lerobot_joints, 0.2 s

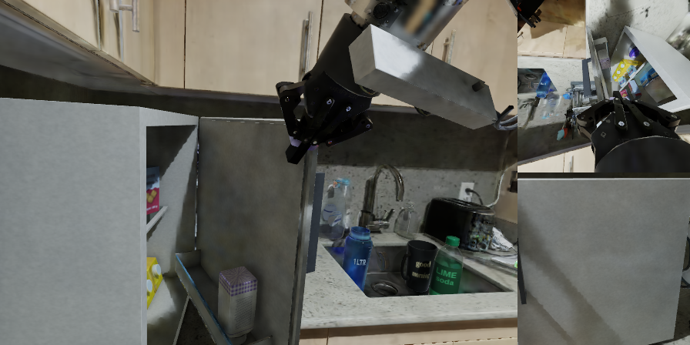R joints -15 -64 37 -141 16 120 43, 366 181 456, 61 -18 -77, 49 85 19, 1. Camera 164 495 489, 63 -76 -17, -76 -65 6
{"j1.pos": -15.2, "j2.pos": -63.5, "j3.pos": 36.9, "j4.pos": -140.7, "j5.pos": 15.9, "j6.pos": 119.6, "j7.pos": 43.4, "grip.pos": 2}

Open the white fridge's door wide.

{"j1.pos": -23.6, "j2.pos": -61.1, "j3.pos": 42.3, "j4.pos": -134.9, "j5.pos": 17.2, "j6.pos": 117.8, "j7.pos": 56.3, "grip.pos": 2}
